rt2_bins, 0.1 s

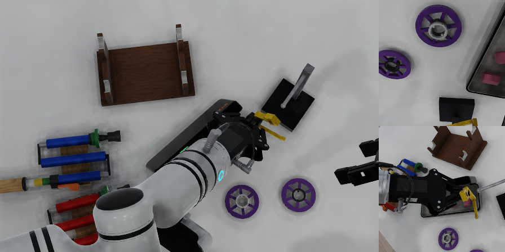R 269 -219 163, 8 59 -80, 50 -72 -48, 62. L 360 -105 93, 45 -54 -71, 71 70 -8, 4. Camera 152 22 924, 25 -4 -97, -16 -99 0

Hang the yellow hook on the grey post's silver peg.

0 128 128 128 128 128 128 0 129 126 128 128 128 128 255
